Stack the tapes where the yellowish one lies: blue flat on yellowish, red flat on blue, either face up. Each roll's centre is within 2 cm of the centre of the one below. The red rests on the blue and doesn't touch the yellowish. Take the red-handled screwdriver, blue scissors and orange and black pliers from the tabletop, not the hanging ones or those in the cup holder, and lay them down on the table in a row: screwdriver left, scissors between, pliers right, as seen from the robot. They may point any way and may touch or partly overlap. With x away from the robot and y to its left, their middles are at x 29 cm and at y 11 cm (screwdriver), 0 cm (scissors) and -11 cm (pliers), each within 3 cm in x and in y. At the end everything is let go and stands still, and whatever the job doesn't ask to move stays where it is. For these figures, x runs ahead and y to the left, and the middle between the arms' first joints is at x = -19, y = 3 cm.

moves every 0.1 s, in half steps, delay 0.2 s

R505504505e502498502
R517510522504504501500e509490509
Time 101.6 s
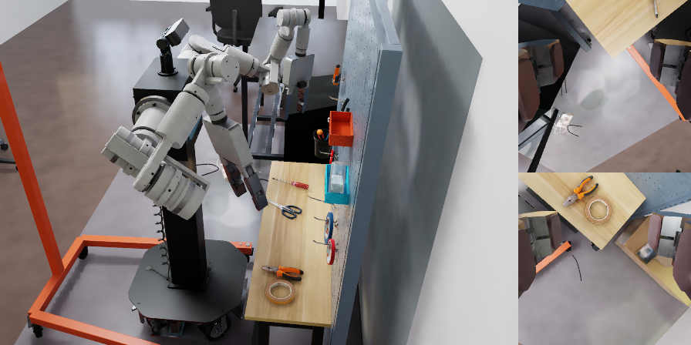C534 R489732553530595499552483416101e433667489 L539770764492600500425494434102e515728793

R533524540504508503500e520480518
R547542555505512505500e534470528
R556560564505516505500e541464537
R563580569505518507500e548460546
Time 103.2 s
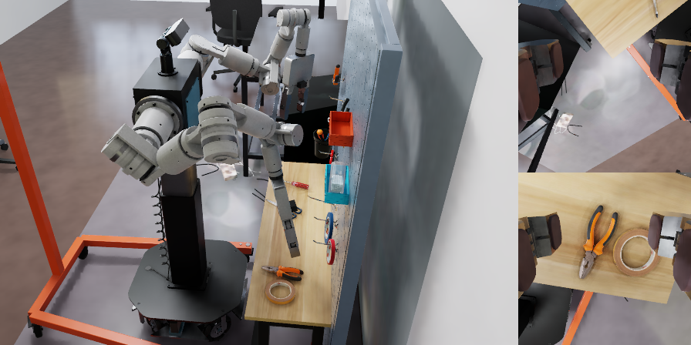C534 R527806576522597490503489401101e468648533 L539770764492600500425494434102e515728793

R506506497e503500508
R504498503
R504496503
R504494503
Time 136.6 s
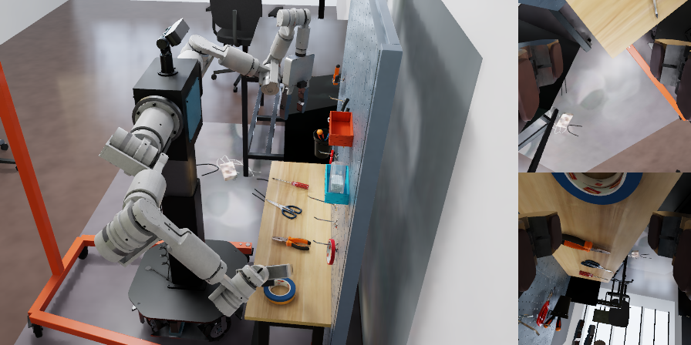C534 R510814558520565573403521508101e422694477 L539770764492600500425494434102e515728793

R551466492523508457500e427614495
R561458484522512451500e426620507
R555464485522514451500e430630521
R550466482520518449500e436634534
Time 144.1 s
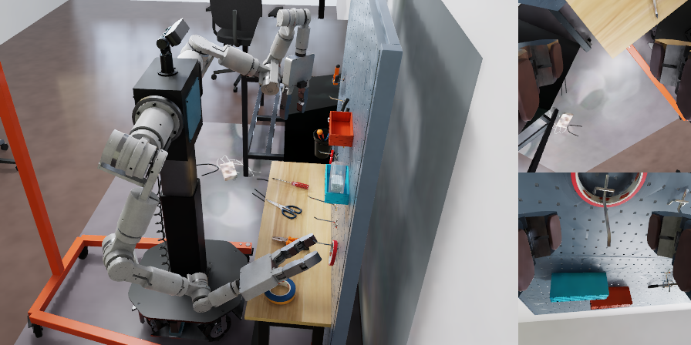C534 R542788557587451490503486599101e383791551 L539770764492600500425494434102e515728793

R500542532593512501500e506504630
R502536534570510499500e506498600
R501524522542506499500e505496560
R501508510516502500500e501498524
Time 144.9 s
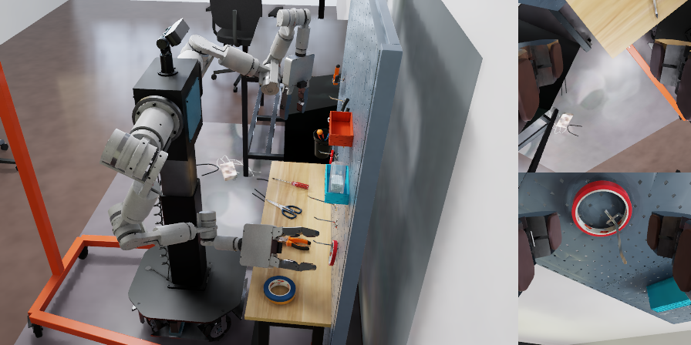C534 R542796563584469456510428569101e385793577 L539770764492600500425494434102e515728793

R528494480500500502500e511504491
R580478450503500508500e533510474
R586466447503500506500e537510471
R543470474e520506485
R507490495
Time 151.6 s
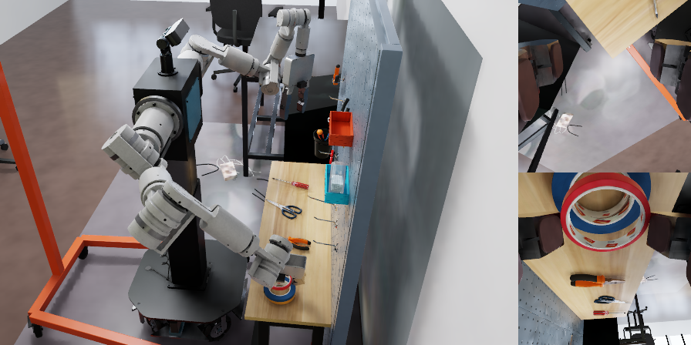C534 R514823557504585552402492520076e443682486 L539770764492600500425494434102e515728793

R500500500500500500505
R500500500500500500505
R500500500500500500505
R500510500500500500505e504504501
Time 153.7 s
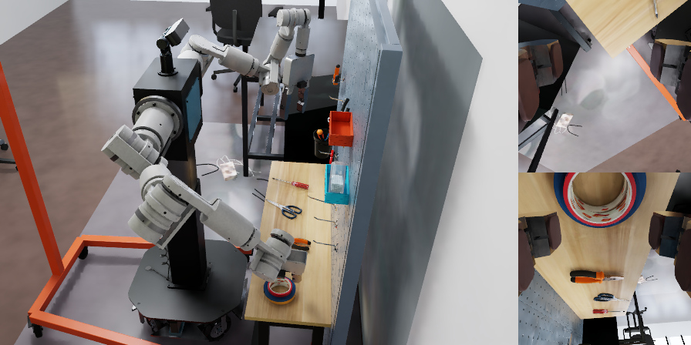C534 R515811556504585552402493520101e442676487 L539770764492600500425494434102e515728793

hold
hold
hold
hold
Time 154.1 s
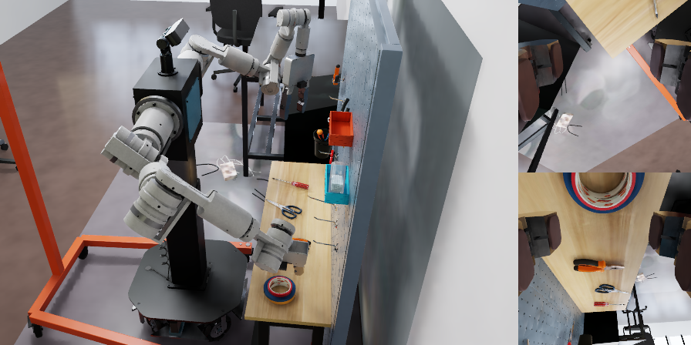C534 R515810556505585552402493520101e440674487 L539770764492600500425494434102e515729792

L501512492e499510494
L506546467498494502500e494534481
L510588436498490502500e487566463
L508622416498488502500e475590447
L500644401498488502500e464606436
L494648400498488502500e452608435
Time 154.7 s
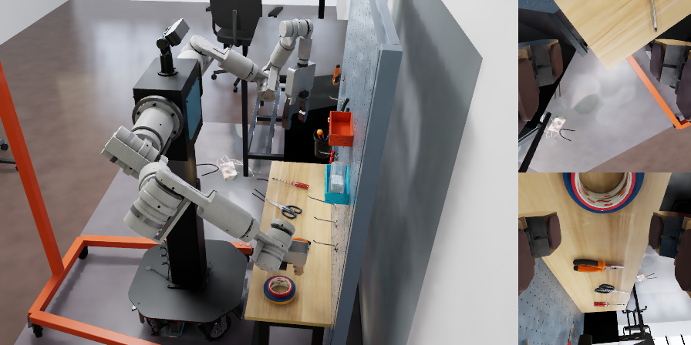C534 R515810556505585552402493520101e440674487 L542786753492600498431493428102e511740786

L486644403496488500500e442604437
L481622412496490499500e441590445
L480594434498492498500e448568456
L485556458e466540472
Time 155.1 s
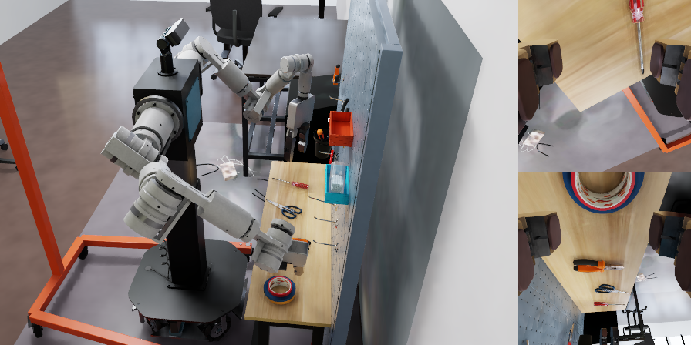C534 R515810556505585552402493520101e440674487 L541816732493600495438492422102e502759775

L492522483e487516490
L498504498
hold
hold
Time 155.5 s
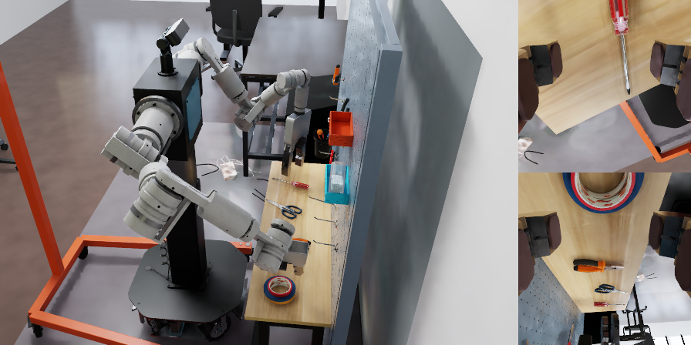C534 R515810556505585552402493520101e440674487 L538823727494600495439492421102e496767770

hold
L503504494500498498500e495506493
L513516478501492492500e481518474
L522526463500484486500e466532454
L523530457500480484500e454538441
L519526457498480486500e452536439
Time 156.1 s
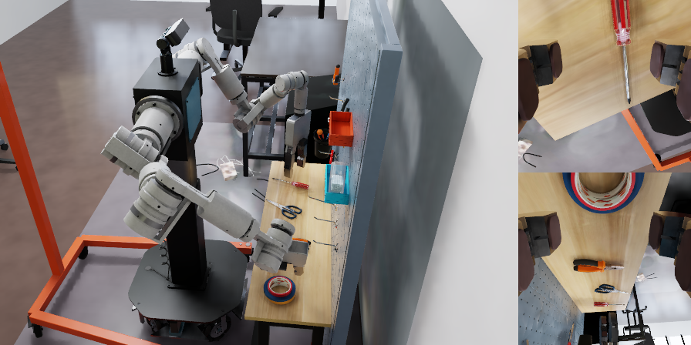C534 R515810556505585552402493520101e440674487 L542825724501600495444496417102e493770765

L513518462499480488500e455528445
L507510477499488492500e470518465
L501504490e486508488
hold
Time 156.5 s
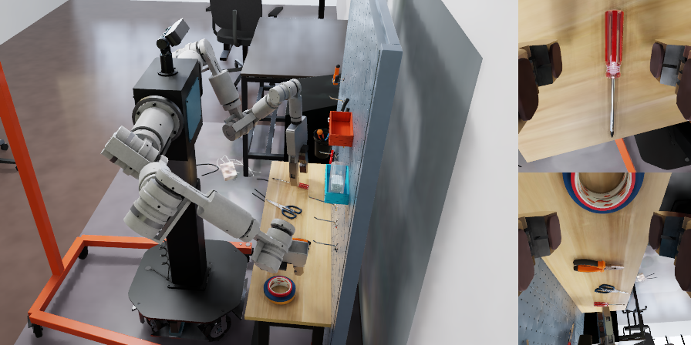C534 R515810556505585552402493520101e440674487 L546829717511599496456501410102e486775755

hold
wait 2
L498514496e490508499
L497542492500502500500e476518499
L495548493500504500500e472520499
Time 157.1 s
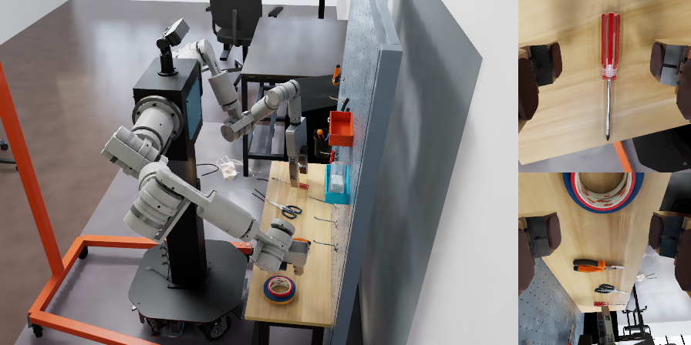C534 R515810556505585552402493520101e440674487 L546830716511599495456501410102e483777754

L494526497e484510500
L496506499
hold
hold
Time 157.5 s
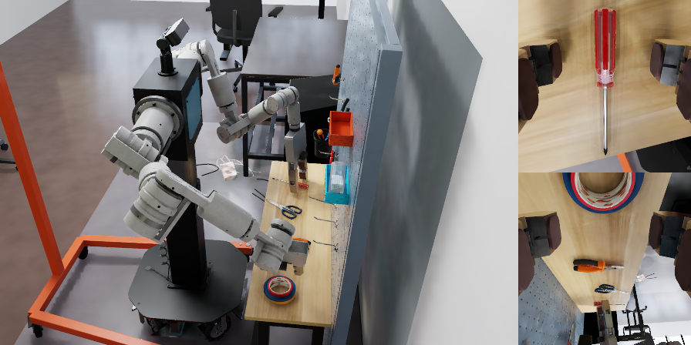C534 R515810556505585552402493520101e440674487 L546836715511599495454501411102e480779754

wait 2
L500502500
L500504500
Le508498517
L500504500e511498521
L502504504
L500500500
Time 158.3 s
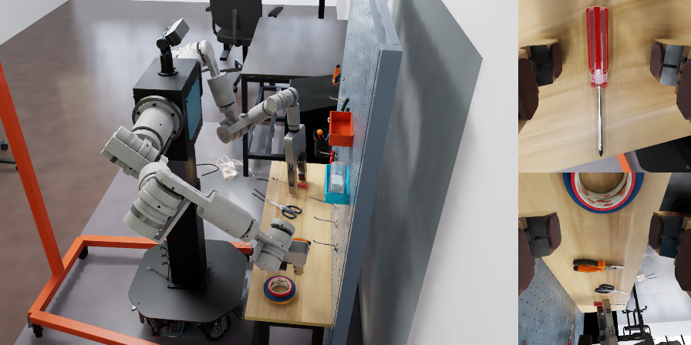C534 R515810556505585552402493520101e440674487 L545837714511599495454500411102e480779755

L500500500
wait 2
L500500500500500500474
L500498500500500500474
L500500500500500500477
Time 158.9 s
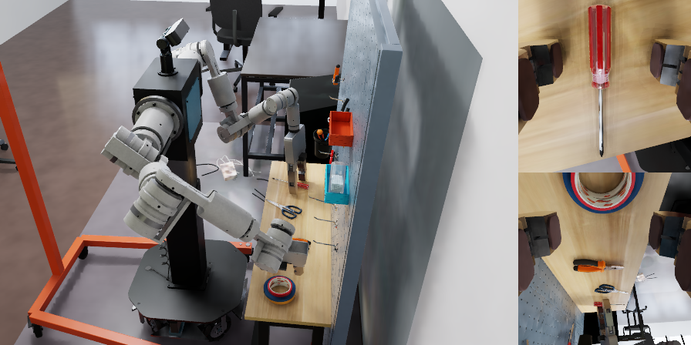C534 R515810556505585552402493520101e440674487 L545837714511599495454500411072e481779756

L500502500500500500476
L500502500500500500479
L500500500500500500482e508498515
L500502500500500500489e508498519
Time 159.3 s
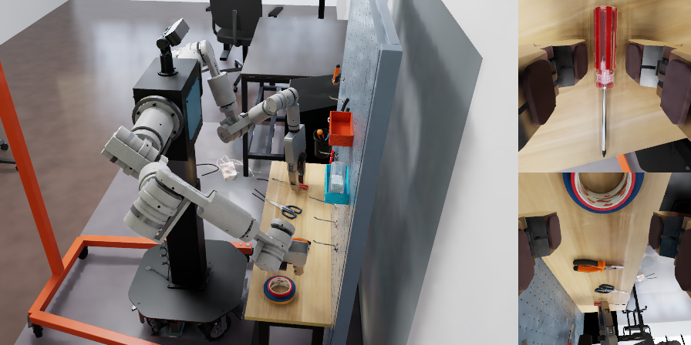C534 R515810556505585552402493520101e440674487 L545837714511599494454500411031e481779757

L502502502500500500490
hold
hold
hold
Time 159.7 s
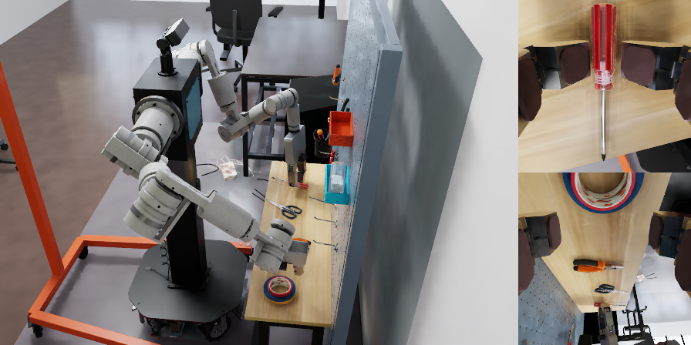C534 R515810556505585552402493520101e440674487 L545838714511599495454500411018e481779758

hold
hold
hold
hold
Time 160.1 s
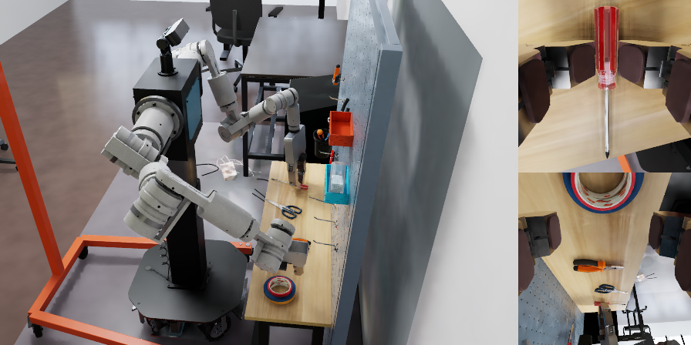C534 R515810556505585552402493520101e440674487 L545838714511599494454500411020e482779758

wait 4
L498496500
L500492500
L500474500
L500456500
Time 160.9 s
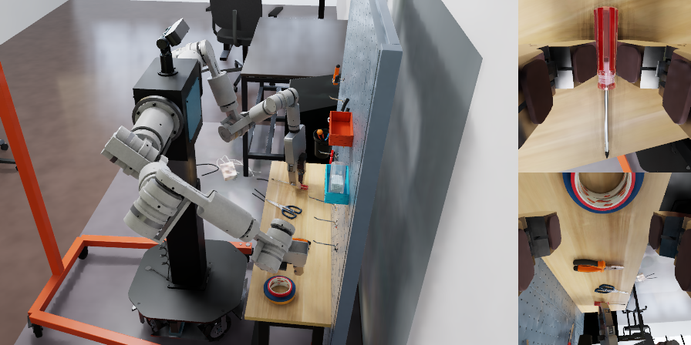C534 R515810556505585552402493520101e440674487 L545837714511599495454500411020e482778758

L504450500
L504450498
L502470498
L502492498e509496507
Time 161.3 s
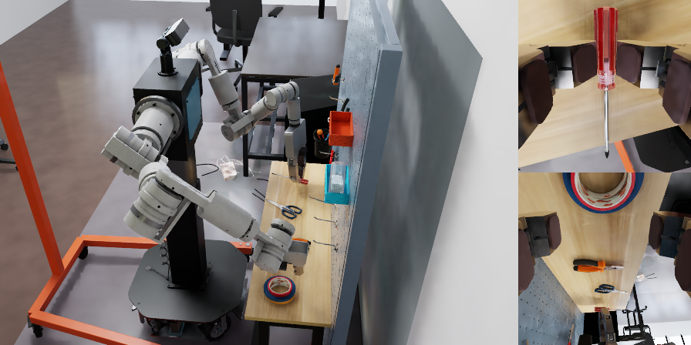C534 R515810556505585552402493520101e440674487 L545828715510599495454501411020e486775756

Le505498509
hold
hold
hold
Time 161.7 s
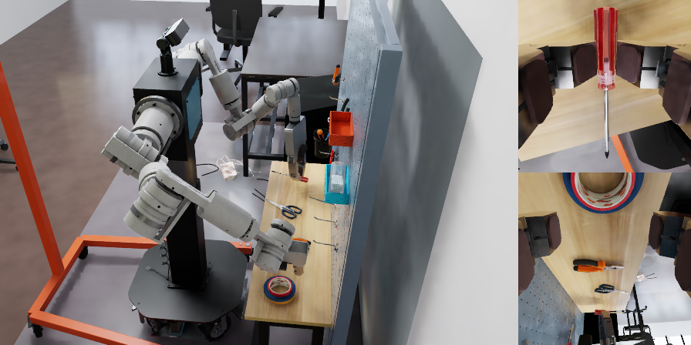C534 R515810556505585552402493520101e440674487 L544827714510599495454500411020e487774754

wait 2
L494504467502502502500e501494476
L480510408508506501500e504480433
L477506396510508501500e503476427
L487500447504506500500e504486463
L499498488
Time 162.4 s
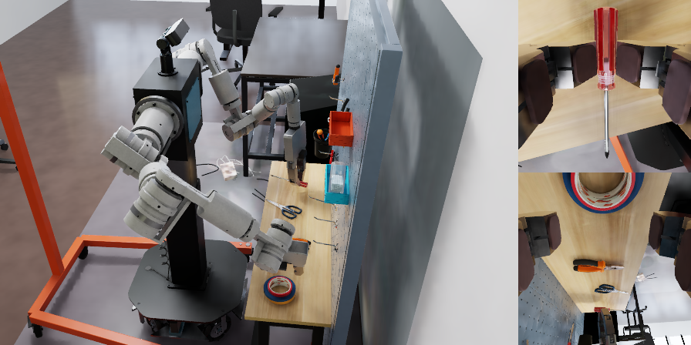C534 R515810556505585552402493520101e440674487 L542828700509600499450503413020e488772749

hold
hold
hold
L508500483e510490499
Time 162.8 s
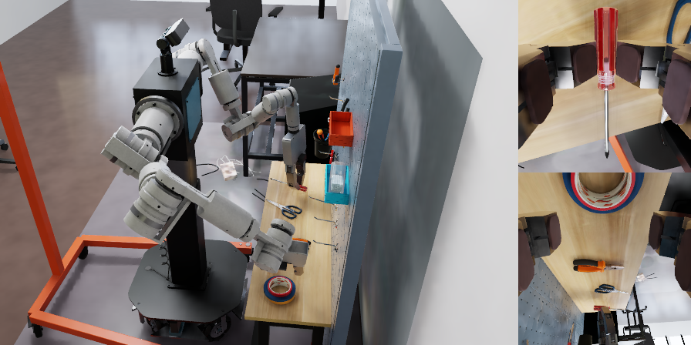C534 R515810556505585552402493520101e440674487 L542827698510599498450504414020e489769745

L527498440498504498500e534468498
L544500402496506497500e558444499
L547504393496504497500e569426502
L543508408498498498500e569418502
L537510439498492500500e557424501
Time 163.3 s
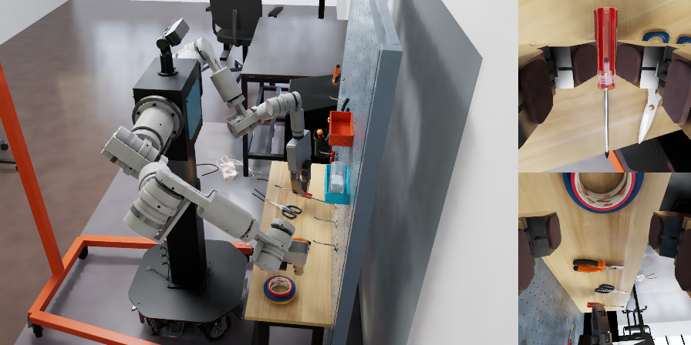C534 R515810556505585552402493520101e440674487 L549829677511599494448501414020e498759745

L529506470498492502500e534450502
L513502494e514478498
hold
hold
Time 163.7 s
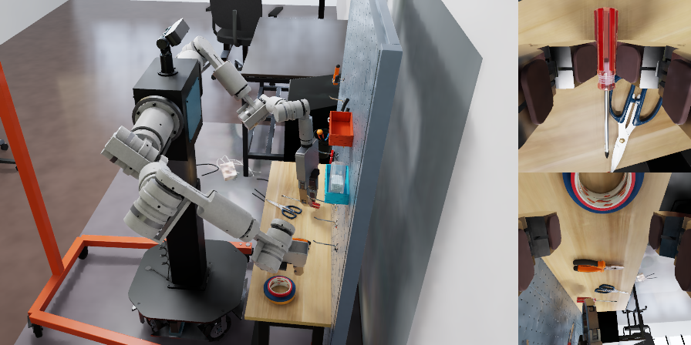C534 R515810556505585552402493520101e440674487 L554830671510599494452499412020e506750745

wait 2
L500514500e496506500
L500540500e488520501
L502542500e486522502
L498524502e492512501
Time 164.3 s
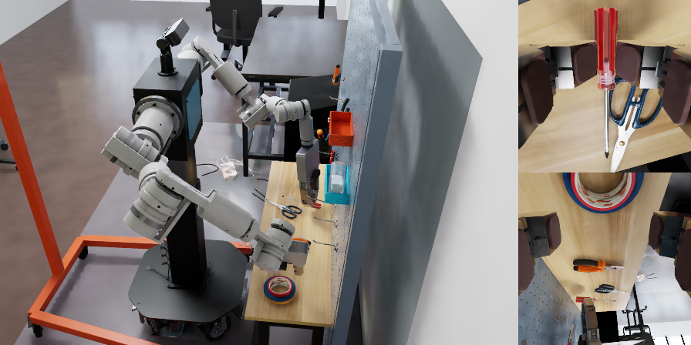C534 R515810556505585552402493520101e440674487 L554833670511599493452499412020e505751745

L498506500
hold
hold
hold
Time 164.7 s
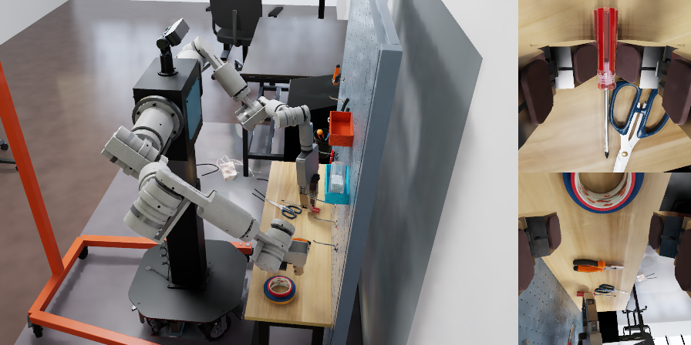C534 R515810556505585552402493520101e440674487 L554836671510599494452499412020e504753745

L498498500500500500520
L498496500500500500520
L500496500500500500516
L500494500500500500515
L500478500
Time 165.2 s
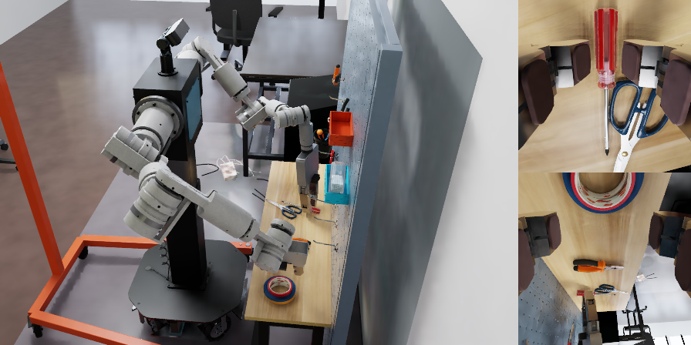C534 R515810556505585552402493520101e440674487 L554836671510599494452499412049e504753745

L500464500
L502456500500500500540
L502454500500500500540
L502472498500500498525
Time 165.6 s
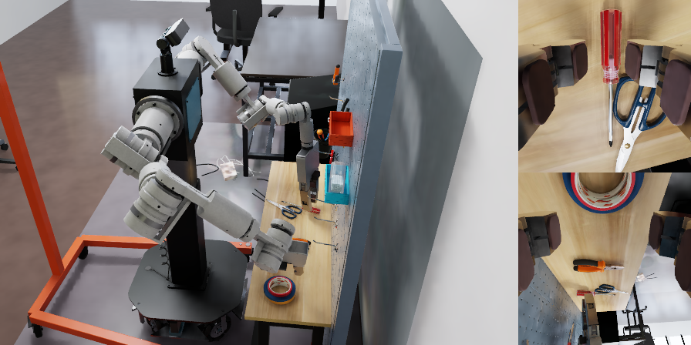C534 R515810556505585552402493520101e440674487 L554831672510599495452500412075e505751745

L502490498500500498512
hold
hold
hold
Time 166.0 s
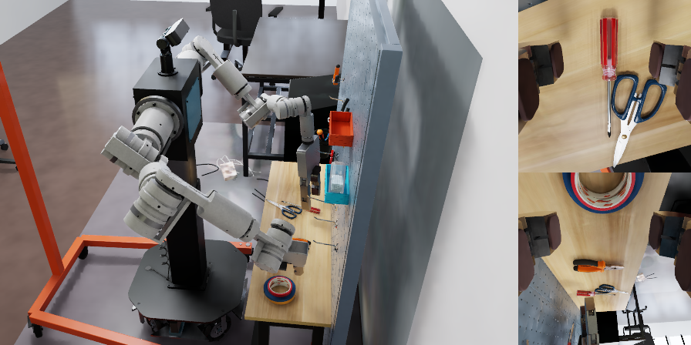C534 R515810556505585552402493520101e440674487 L555827671511599494452500412100e506749744

hold
hold
hold
hold
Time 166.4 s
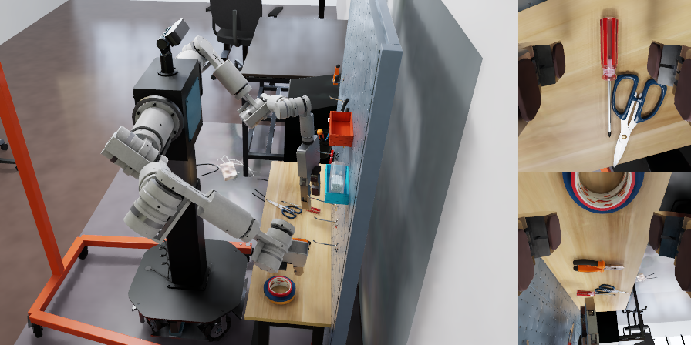C534 R515810556505585552402493520101e440674487 L555827672511599494452500412102e506749744

hold
hold
hold
hold
